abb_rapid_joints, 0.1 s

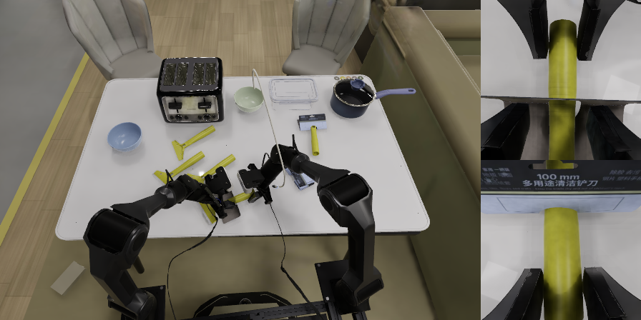R joints 20 121 -80 35 56 -104, 327 -33 31, -16 45 -88, 95 31 -1, 27. L joints -30 103 -53 -61 30 97, 306 39 54, 18 -58 -80, -95 -31 0, 39. Camera -86 27 906, 54 -4 -84, -6 -100 0
T_ROB_R: MoveAbsJ [20.3,120.7,-80.0,35.2,56.2,-104.2], vmax, fine, tool0;
T_ROB_R: g_MoveTo 26.8;
T_ROB_L: MoveAbsJ [-29.8,103.1,-52.7,-61.4,30.4,96.5], vmax, fine, tool0;
T_ROB_L: g_MoveTo 38.8;

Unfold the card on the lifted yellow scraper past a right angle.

T_ROB_R: MoveAbsJ [20.4,120.7,-80.2,36.6,58.1,-104.2], vmax, fine, tool0;
T_ROB_R: g_MoveTo 0.0;
T_ROB_L: MoveAbsJ [-27.3,100.3,-49.4,-60.3,30.9,98.4], vmax, fine, tool0;
T_ROB_L: g_MoveTo 39.7;
